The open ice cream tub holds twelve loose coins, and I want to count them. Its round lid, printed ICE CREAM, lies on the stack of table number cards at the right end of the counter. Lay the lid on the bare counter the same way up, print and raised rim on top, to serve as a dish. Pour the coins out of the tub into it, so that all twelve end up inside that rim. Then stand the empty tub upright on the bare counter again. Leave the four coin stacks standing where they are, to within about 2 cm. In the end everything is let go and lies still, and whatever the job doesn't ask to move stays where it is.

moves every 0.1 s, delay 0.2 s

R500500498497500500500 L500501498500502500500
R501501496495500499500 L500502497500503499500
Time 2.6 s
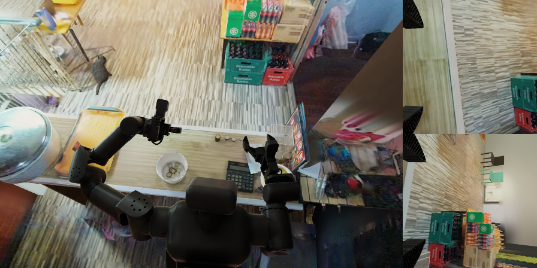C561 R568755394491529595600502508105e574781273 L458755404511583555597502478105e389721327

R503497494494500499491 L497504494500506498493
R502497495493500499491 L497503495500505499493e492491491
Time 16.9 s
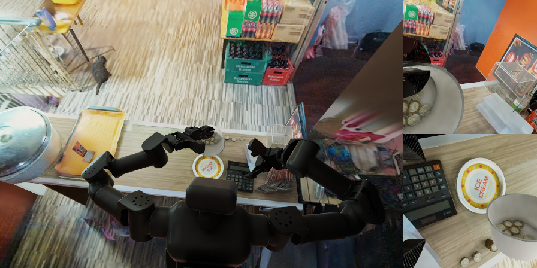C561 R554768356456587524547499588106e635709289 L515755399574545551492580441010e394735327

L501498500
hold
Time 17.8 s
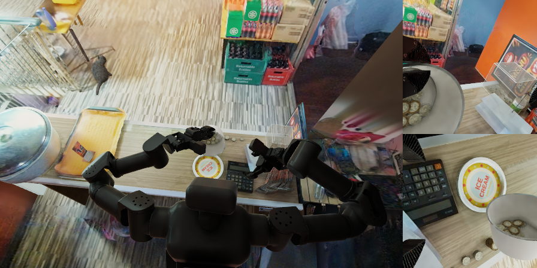C561 R554768356456586524547499588106e636709288 L516753399574541553493583445010e393735326

L496513477515500499491
L497515474514500499491
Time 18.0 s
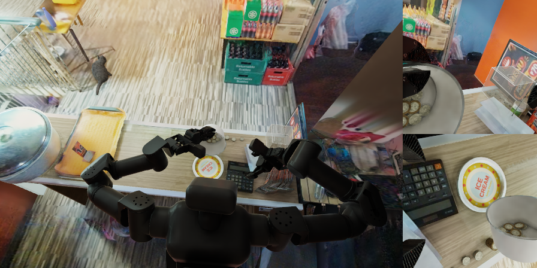C561 R554768356456586524547499588106e636709288 L515754397575535557495588453010e392735323

L497515476512500499491
L497511479511500499491
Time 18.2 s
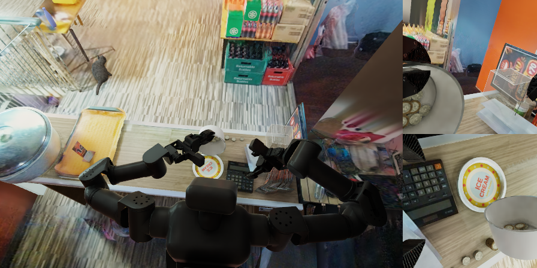C561 R554768356456586524547499588106e636709288 L515755392575526561496593464010e390736319

L496509481509500500491
L496507482509500500491
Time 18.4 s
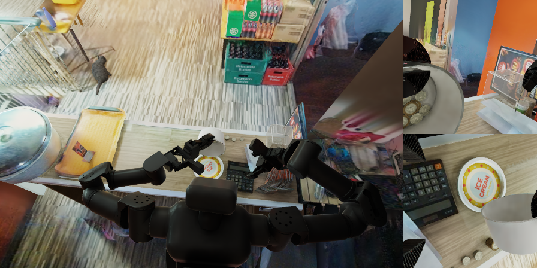C561 R554768356456586524547499588106e636709288 L514756387575518563497597476010e388737316

L497507483510500499491
L497508483510500499491
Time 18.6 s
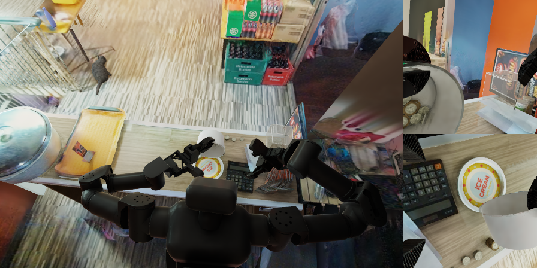C561 R554768356456586524547499588106e636709288 L514756384576512564498599484010e387738314

L496509483509500500491
L495510483509499500491
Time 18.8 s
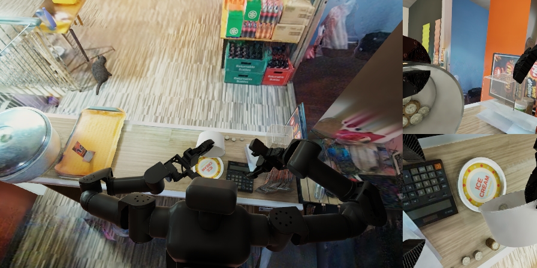C561 R554768356456586524547499588106e636709288 L514756381576507565499600491010e387739313

L496510483510499499491
L497510483510500499491
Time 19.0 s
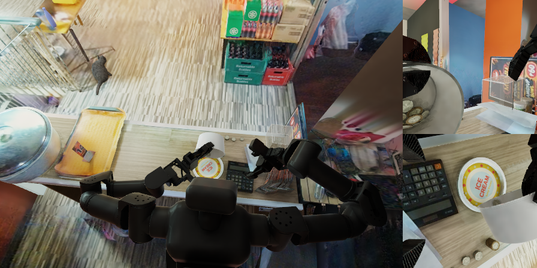C561 R554768356456586524547499588106e636709288 L513757377576499565500600501010e387740310

L497510483509500499491
L497510484509500499491
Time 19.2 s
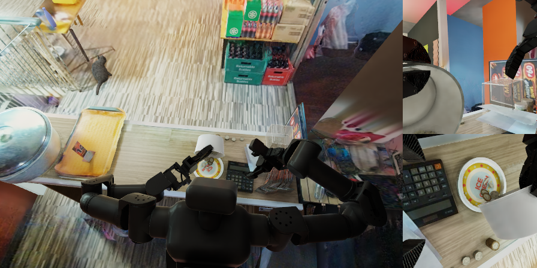C561 R554768356456586524547499588106e636709288 L513757374576494565501600508010e387741309

L498510485508500500491
L498509490505499501491
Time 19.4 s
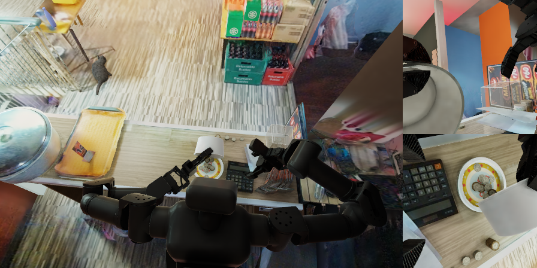C561 R554768356456586524547499588106e636709288 L512758370576486564503598518010e387743308

L498508492504499500491
L498506492504500499491
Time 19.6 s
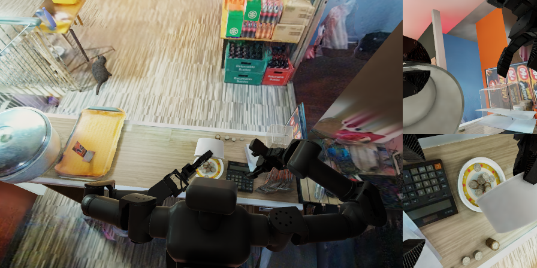C561 R554768356456586524547499588106e636709288 L512758369576485564502598521010e388744307

L498508493503500500491
L498507494503499500491
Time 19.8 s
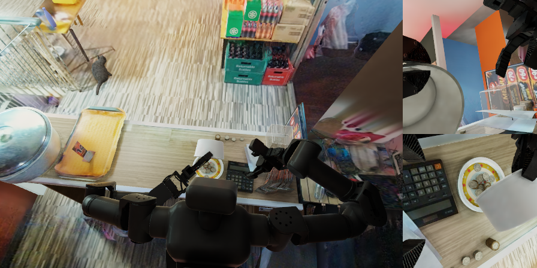C561 R554768356456586524547499588106e636709288 L512759367575481563503597525010e388745306

L499506495502499500491
L499506495502500500491
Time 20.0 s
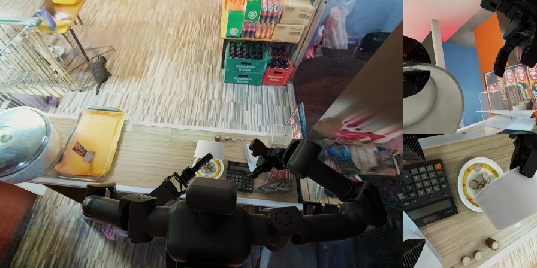C561 R554768356456586524547499588106e636709288 L512759366575479562504596528009e389746306

L499505495503500500491
L499506495503500501491
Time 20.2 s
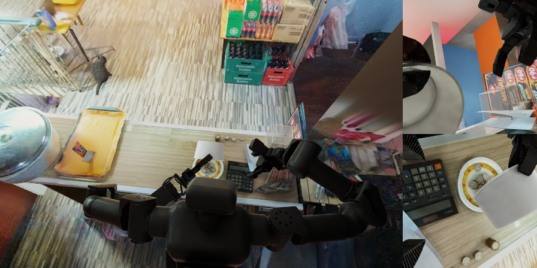C561 R554768356456586524547499588106e636709288 L512759365575477562504595530009e389747306

L499505497
L498504500
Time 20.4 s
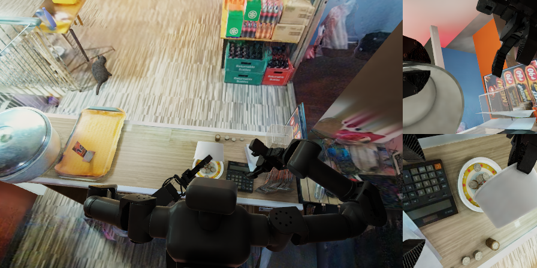C561 R554768356456586524547499588106e636709288 L512760364575476561504594533009e389747306

L499503500
L499504500
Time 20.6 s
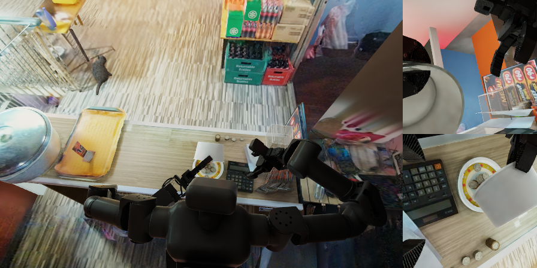C561 R554768356456586524547499588106e636709288 L512760364575475561504594533009e389747305

L499504500
L499504500
L499502500
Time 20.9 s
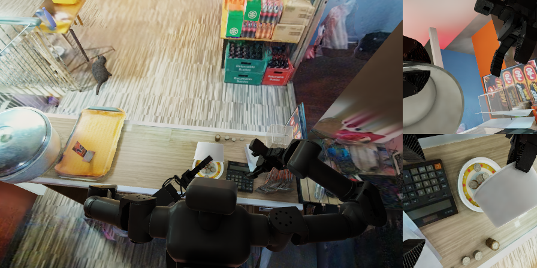C561 R554768356456586524547499588106e636709288 L511760364575476561504594533009e389747305

hold
hold
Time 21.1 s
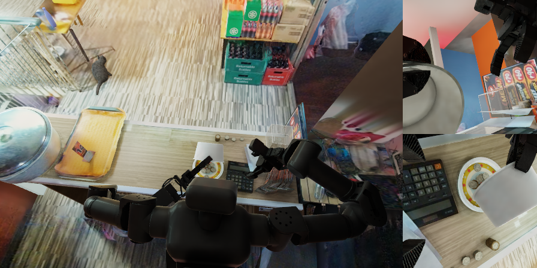C561 R554768356456586524547499588106e636709288 L511761364575476561504594533009e389747305

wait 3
L500498504497500500491
L501495508494500500491
L502487516490500501491
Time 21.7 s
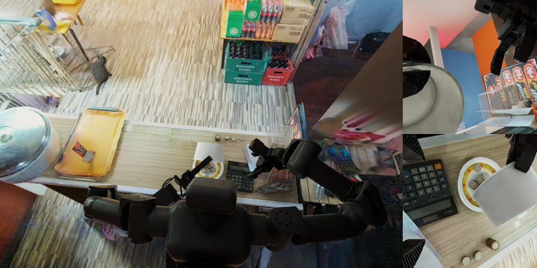C561 R554768356456586524547499588106e636709288 L511761364575479562503596528009e389747306

L503483522485500502491
L501479524485500501491
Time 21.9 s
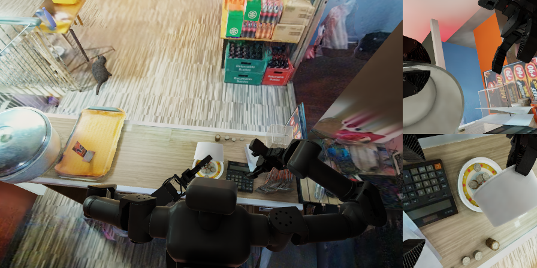C561 R554768356456586524547499588106e636709288 L512761368575488564501598517009e387744307

L500480523485501501491
L496486522485501501491
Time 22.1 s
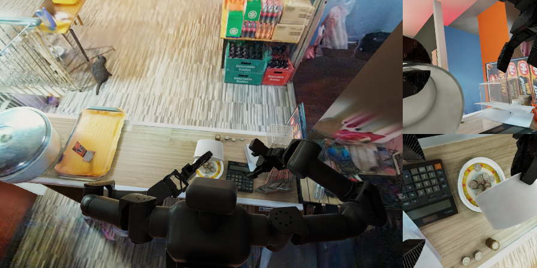C561 R554768356456586524547499588106e636709288 L512759373576498565500600504009e386740308

L492487521486500501491
L487491519485500502491
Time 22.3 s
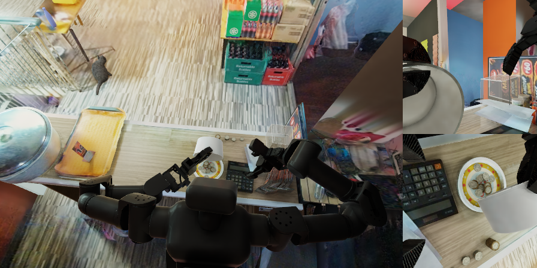C561 R554768356456586524547499588106e636709288 L511758377576507565499600490009e384736309

L484491517485500502491
L480490516485500502491
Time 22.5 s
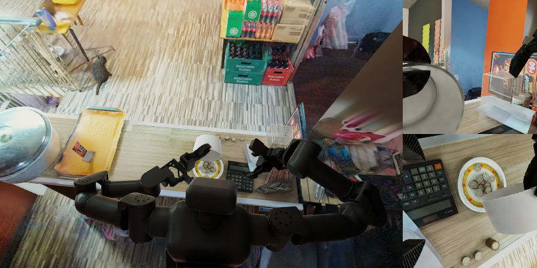C561 R554768356456586524547499588106e636709288 L509758379576515563497598480009e383732309

L478490514485500502491
L474489514485499502491
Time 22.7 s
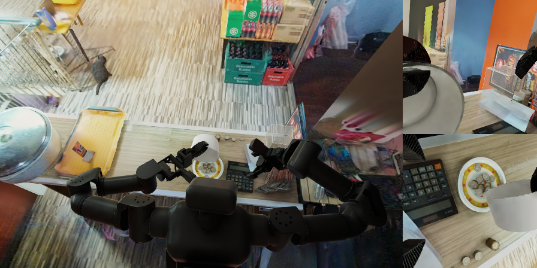C561 R554768356456586524547499588106e636709288 L504758382576527559495593464009e380725308

L473488512485500502491
L471489511486500502491
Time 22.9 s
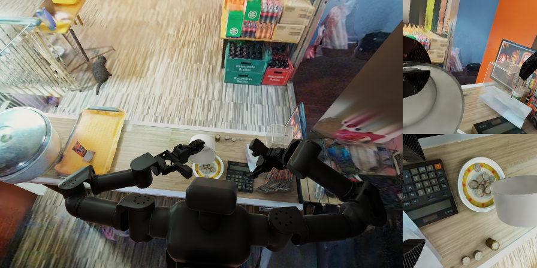C561 R554768356456586524547499588106e636709288 L500758383575534556494589454009e378720306

L469491511485499502491
L469495508484499503491
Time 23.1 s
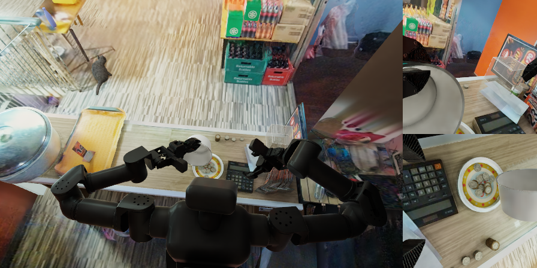C561 R554768356456586524547499588106e636709288 L494756384575542551492582444009e377716303

L469496507485499502491
L470499506485499502491
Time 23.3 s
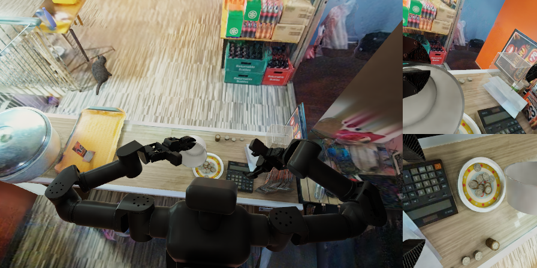C561 R554768356456586524547499588106e636709288 L488757385574550545491573433009e376712301

L470503506484499502491
L472505505484500502491
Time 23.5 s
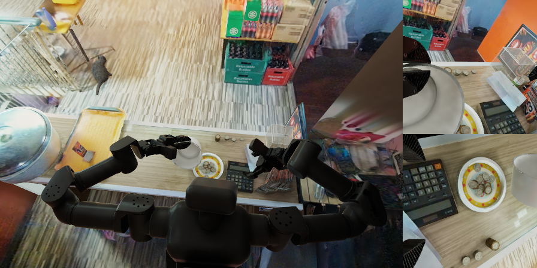C561 R554768356456586524547499588106e636709288 L482758385573557538490564424009e375710300

L473507505484500502491
L478509504484499502491
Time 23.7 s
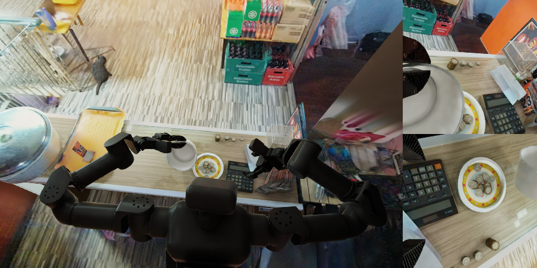C561 R554768356456586524547499588106e636709288 L474761385571564528488550414009e375710300

L480511504483499502491
L484514504483500502491
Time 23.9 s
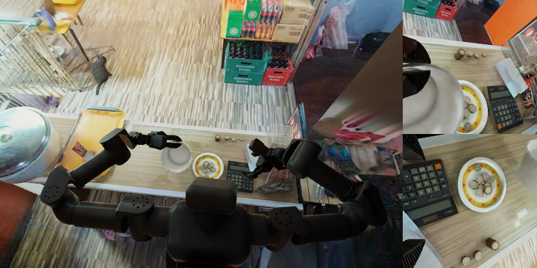C561 R554768356456586524547499588106e636709288 L470763385570568521488541410009e376711301

L487517505484499501491
L492521504483499501491
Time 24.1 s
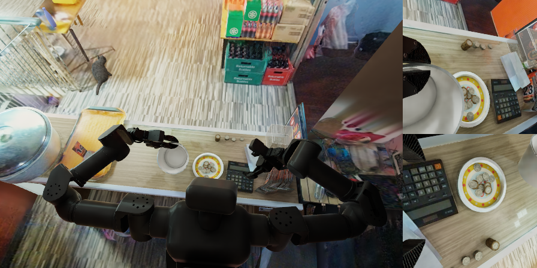C561 R554768356456586524547499588106e636709288 L466767385569572510487525404009e377714305

L494525503482500502491
L499514504491500501491
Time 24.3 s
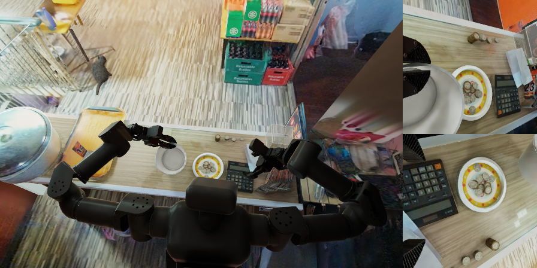C561 R554768356456586524547499588106e636709288 L464772385568574500487512402009e379717310

L500512504493499501491
L500515502490500501491
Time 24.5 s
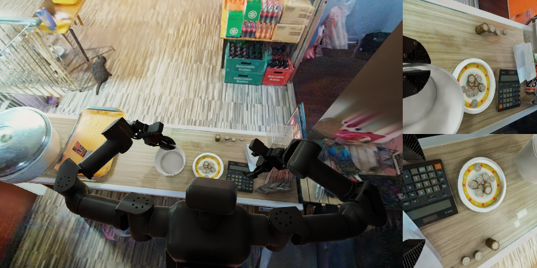C561 R554768356456586524547499588106e636709288 L464775385567574496487507401009e380718312

L501516502490500501491
L501510503494500501491
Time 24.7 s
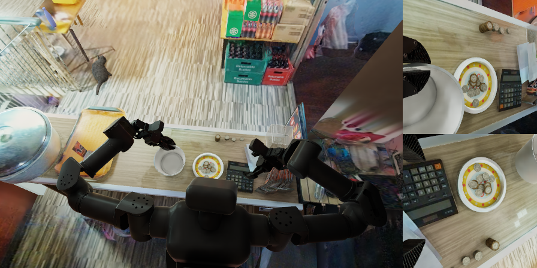C561 R554768356456586524547499588106e636709288 L464779385567574489487497401009e382721316

L501507503496500500491
L501507502497500500491
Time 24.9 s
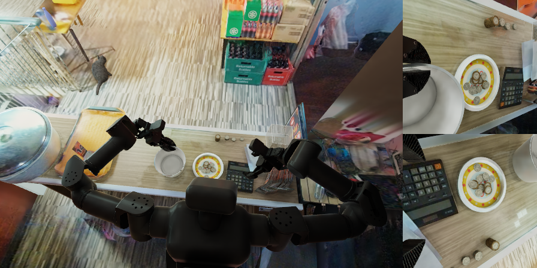C561 R554768356456586524547499588106e636709288 L464781385566574486487493401009e383722317

L500507501497500500491
L501506500497500500491
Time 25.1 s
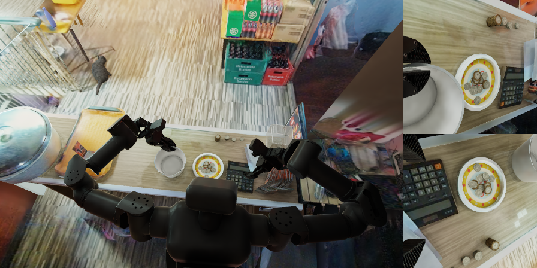C561 R554768356456586524547499588106e636709288 L464783385566573484487490401009e384723319

L501506501498500501491
L501505501498500501491
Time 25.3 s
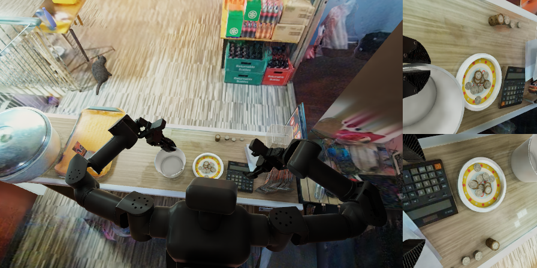C561 R554768356456586524547499588106e636709288 L463783385566573483487489401009e385724319

L501502501
L501502502
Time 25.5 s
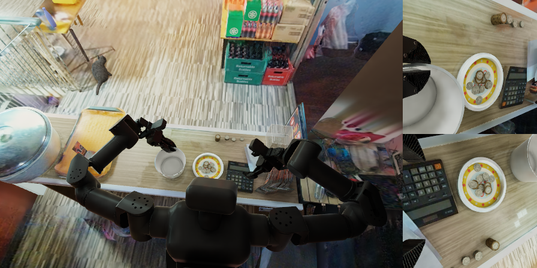C561 R554768356456586524547499588106e636709288 L464785385565573482488486402009e386724320

L501503501
L501502501500501500531
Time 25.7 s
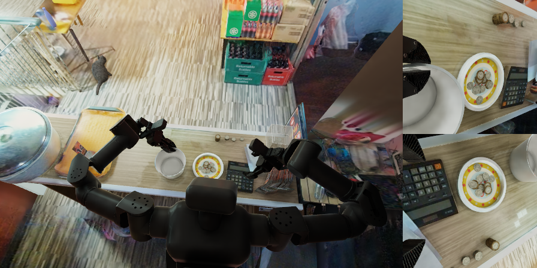C561 R554768356456586524547499588106e636709288 L463785385565573482488486402009e386724320

L501502501500501500531
L501501501500500499525
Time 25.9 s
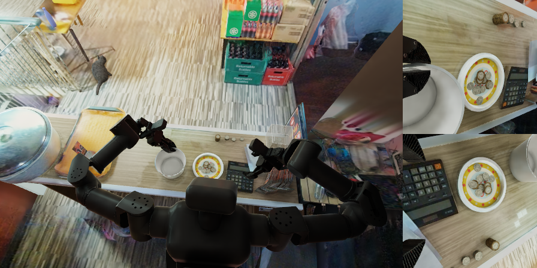C561 R554768356456586524547499588106e636709288 L463786385565573481487486402022e386725321

L501500501500500500510
hold
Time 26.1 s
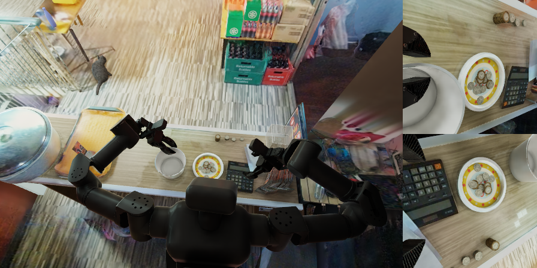C561 R554768356456586524547499588106e636709288 L464786385566573481487486402037e386725321

hold
hold
